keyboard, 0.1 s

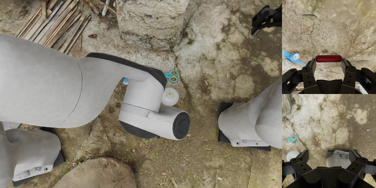R 387 518 349, 0 100 0, 98 0 -21, 85. L -50 765 172, -47 83 30, -46 6 -89, 52. Camera 853, 0 95 30, 100 0 0

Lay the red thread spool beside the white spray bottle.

L> d26 f3 s3 e4 j1 x40
